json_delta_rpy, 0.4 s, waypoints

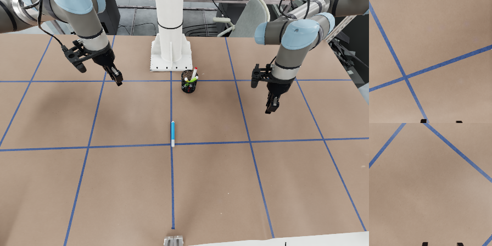R 361 -231 196, 0 -1 -100, -76 -64 1, 40. L 500 423 167, 22 21 -95, -91 40 -12, 40. Camera 802 9 703, -41 7 -91, 6 100 5

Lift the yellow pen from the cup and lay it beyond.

{"left": {"position": {"x": -56.6, "y": -149.5, "z": -18.8}, "rotation": {"roll": 4.2, "pitch": 2.4, "yaw": -36.4}}}
